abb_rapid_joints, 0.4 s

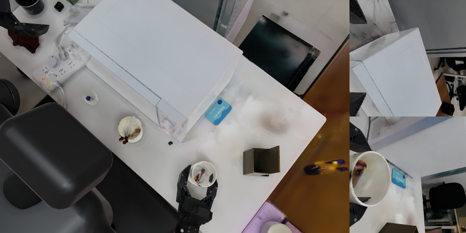R joints 49 -18 -2 -120 -19 0 22, 297 -175 75, 80 49 -35, 44 -87 -22, 78. L joints 43 30 82 -150 40 68 -62, 264 426 348, 73 -34 -60, -41 -91 2, 108. Camera 165 -182 1124, 18 19 -97, 72 -69 0
T_ROB_R: MoveAbsJ [48.7,-18.2,-1.7,-119.9,-19.2,-0.2,21.6], vmax, fine, tool0;
T_ROB_R: g_MoveTo 78.1;
T_ROB_L: MoveAbsJ [43.1,29.7,82.5,-149.8,39.8,68.0,-62.0], vmax, fine, tool0;
T_ROB_L: g_MoveTo 108.0;

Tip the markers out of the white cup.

T_ROB_R: MoveAbsJ [48.6,-16.8,-0.7,-123.8,-34.1,7.0,13.7], vmax, fine, tool0;
T_ROB_R: g_MoveTo 67.4;
